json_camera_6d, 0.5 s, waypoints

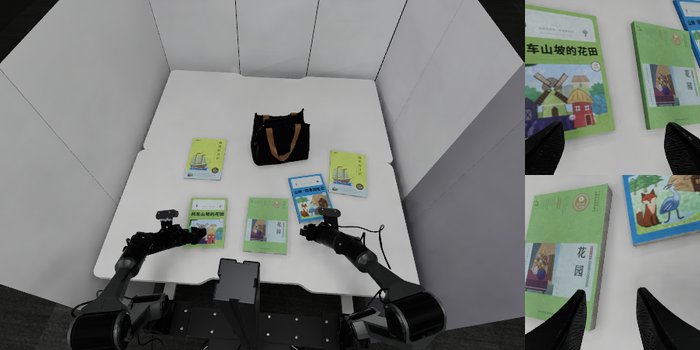R 168 188 1005, -31 -2 95, 94 15 31, 34. L -229 193 979, 49 -1 87, 87 -9 -49, 72. Camera 1084, 1 -56 -83
{"right": {"position": [0.168, 0.188, 1.005], "rotation": [0.151, -0.988, 0.028, 0.938, 0.152, 0.313], "gripper": 0.034}, "left": {"position": [-0.229, 0.193, 0.979], "rotation": [-0.083, -0.996, 0.036, 0.869, -0.090, -0.486], "gripper": 0.072}}

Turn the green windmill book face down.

{"right": {"position": [0.109, 0.163, 1.047], "rotation": [0.155, -0.980, 0.122, 0.909, 0.190, 0.371], "gripper": 0.020}, "left": {"position": [-0.240, 0.176, 1.019], "rotation": [-0.128, -0.984, 0.125, 0.842, -0.175, -0.511], "gripper": 0.071}}
